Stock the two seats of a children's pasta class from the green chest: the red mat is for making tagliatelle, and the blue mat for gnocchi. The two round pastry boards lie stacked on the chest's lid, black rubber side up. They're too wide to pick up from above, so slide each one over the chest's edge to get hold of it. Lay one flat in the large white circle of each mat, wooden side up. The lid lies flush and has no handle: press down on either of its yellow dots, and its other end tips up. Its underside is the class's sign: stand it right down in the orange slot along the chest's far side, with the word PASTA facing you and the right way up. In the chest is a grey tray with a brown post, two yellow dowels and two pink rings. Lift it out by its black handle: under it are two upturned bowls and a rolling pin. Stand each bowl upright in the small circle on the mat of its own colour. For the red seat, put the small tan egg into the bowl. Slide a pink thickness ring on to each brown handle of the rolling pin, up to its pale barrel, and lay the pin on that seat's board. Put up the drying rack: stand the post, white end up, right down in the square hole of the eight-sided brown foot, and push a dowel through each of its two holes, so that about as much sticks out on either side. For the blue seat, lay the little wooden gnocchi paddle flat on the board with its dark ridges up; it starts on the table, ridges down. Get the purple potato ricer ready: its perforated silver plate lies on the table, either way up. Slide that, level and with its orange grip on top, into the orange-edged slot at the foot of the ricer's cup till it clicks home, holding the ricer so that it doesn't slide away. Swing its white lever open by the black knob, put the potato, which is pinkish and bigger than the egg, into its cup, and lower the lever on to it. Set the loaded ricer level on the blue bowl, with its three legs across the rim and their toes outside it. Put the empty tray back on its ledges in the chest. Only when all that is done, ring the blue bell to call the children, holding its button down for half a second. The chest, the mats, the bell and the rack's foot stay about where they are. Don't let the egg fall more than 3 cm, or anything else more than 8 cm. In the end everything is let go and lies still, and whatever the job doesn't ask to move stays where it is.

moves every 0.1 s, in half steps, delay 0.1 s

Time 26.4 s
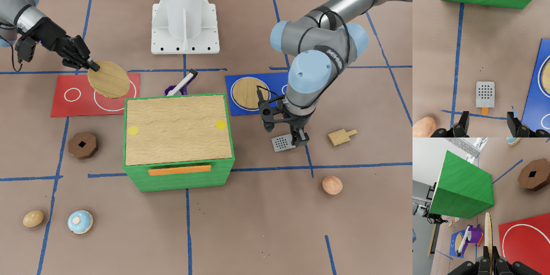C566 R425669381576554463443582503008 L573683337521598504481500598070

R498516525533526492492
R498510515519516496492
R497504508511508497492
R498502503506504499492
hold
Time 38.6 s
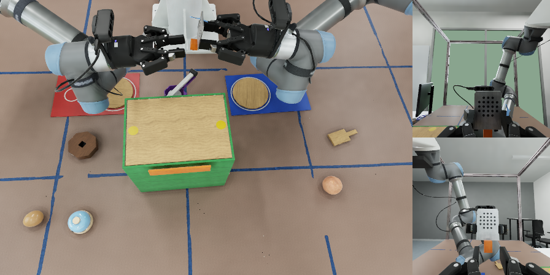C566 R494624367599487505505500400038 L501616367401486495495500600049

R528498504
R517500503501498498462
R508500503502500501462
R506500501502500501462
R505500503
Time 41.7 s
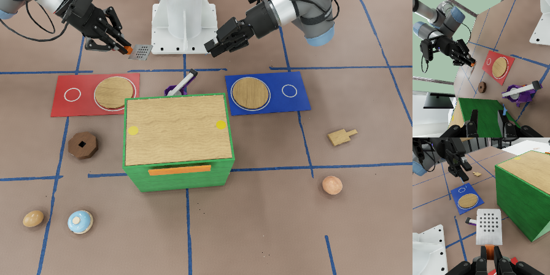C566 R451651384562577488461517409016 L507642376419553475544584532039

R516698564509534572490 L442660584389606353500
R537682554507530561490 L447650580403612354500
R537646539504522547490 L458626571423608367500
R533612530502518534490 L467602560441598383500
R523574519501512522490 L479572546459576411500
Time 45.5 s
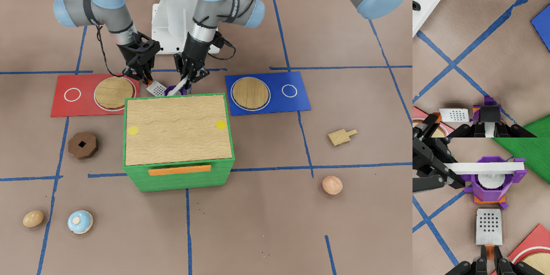C566 R458698392520597484439500421016 L490691383474591467579500438015

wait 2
R503500492
R507500485500498500490
R509500482
R510500480
R512502481
R512502484
R514502485
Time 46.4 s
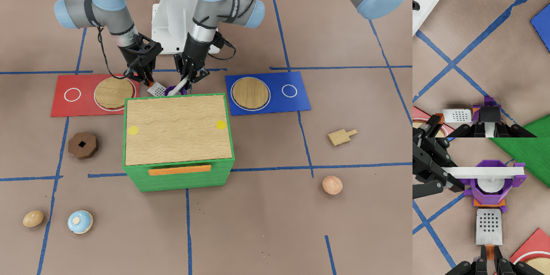C566 R459697391521597484439500420016 L490691383474591467579500438015

R513502487
R512500489
R509500489
R507500493
R504500493
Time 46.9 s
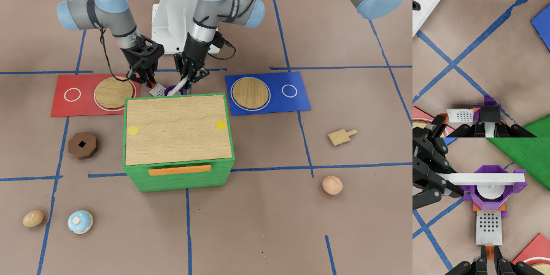C566 R461698389521597484440500420016 L490691383474591467579500438015

R503500495
R500502496
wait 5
R506500494
R514500490
R523500482
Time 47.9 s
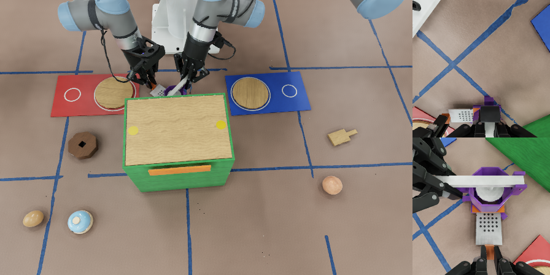C566 R462698388521597484439500420016 L490691383474591467579500438015

R532498475
R540500471
R544500468
R542500470
R539500472
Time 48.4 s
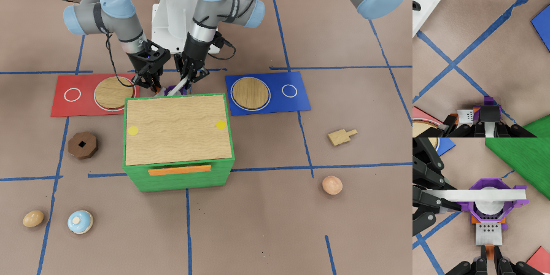C566 R466698384521597484439500420016 L490691383474591467579500438015

R534498476
R529498480
R524498484
R520500487
R515500491
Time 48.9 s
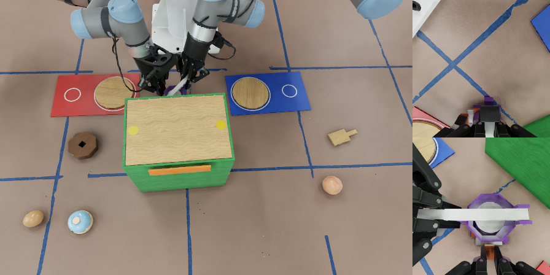C566 R471698381520597484439500420016 L490691383474591467579500438015

R510500495
R507500497
R506498499
R503498499
hold
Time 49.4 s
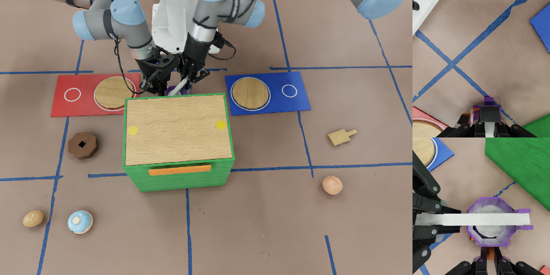C566 R472698380520597484439500420016 L491691383474591467579500438015

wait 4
R503498499
R503498499
R503498499
R502498501
R502498501
R502498501
R503498499
R502496501498498499514 L499500502500500500529
R502496501498498499514 L499498502500500500529
R502496501498498499514 L499500502500500500529
R503498502498498499514 L499500502500500500529
R499486506500500500513 L498498499500500500523
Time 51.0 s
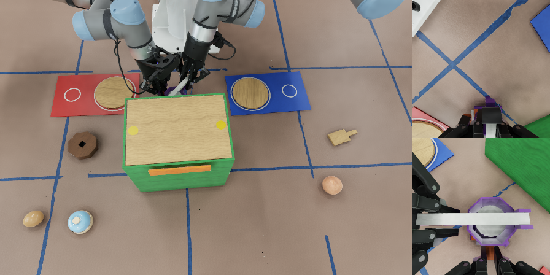C566 R472698379520597484440499420023 L490691383474591467579500438028

R493474512 L499498497500500500509
R480438521501498498506 L506494506
R466408528500498496506 L515488514
R449364529498484473506 L527478529500498500500
R435332528496472453506 L539472543
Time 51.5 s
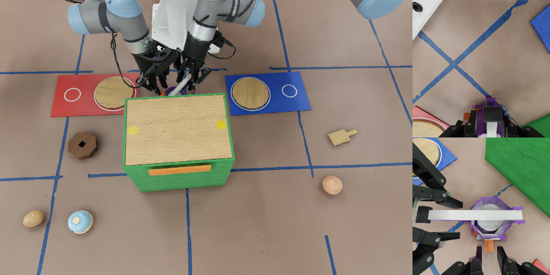C566 R470692381522596484440500420031 L491690384474591467579500438044

R416308513491460431500 L540470546500496500500
R400294498489452415500 L538470545
R380292481485450408500 L529478532
R364294469480450405500 L519486522
R348300459475452401500 L511494512501498498460
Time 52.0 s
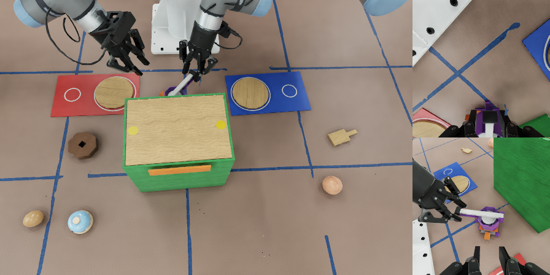C566 R458665382556582488459514410036 L496686390474591466579500439044

R338308453472454402500 L507498507501498498460
R328316447467458399500 L503500502500500500460
R321318442464458395500
R328330447463464397500 L499502497500500500466
R336342449464468399500 L499502497500500500476
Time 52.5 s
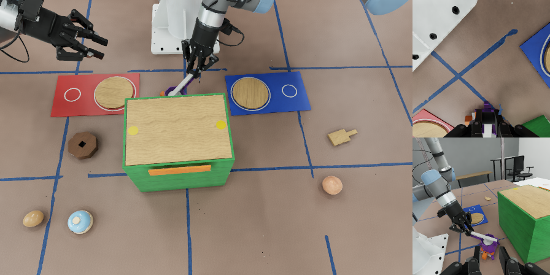C566 R438637374590544495487515402036 L497685391475591466580500440024

R364370462469474414500 L498502499500500500476
R389398470474478429500 L498502499500500500476
R423432483482484453500
R453462492489490472500
R474480496495496485500
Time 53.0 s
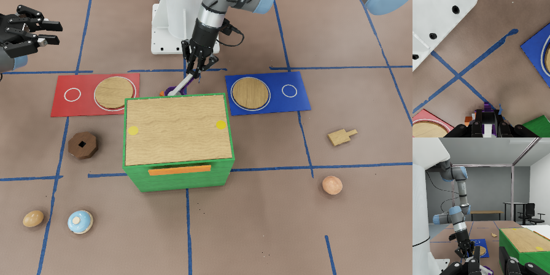C566 R420619368600504503503502400036 L497686391475591466580500440024

R488492497497498493500
R494498499
hold
hold
hold
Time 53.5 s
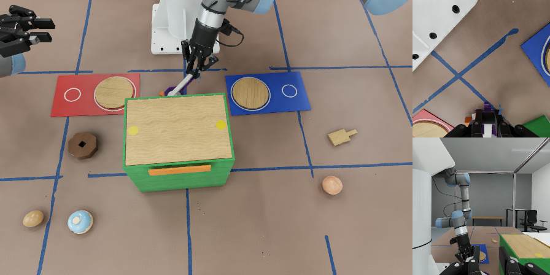C566 R418617368600500505505499400036 L497686391475591466580500440024

hold
hold
L501486498
L499474497
L496446495
L495424492
